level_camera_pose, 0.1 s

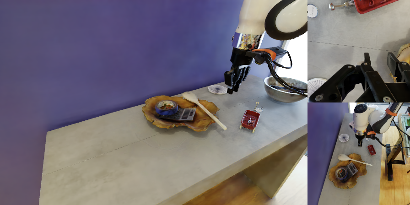R 314 318 587, -3 100 0, -83 -2 -56, 32. Camera 436, -1 54 84, 100 2 0
R579580397497600500417498444032

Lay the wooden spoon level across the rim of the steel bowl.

R568580392500600499411500455032
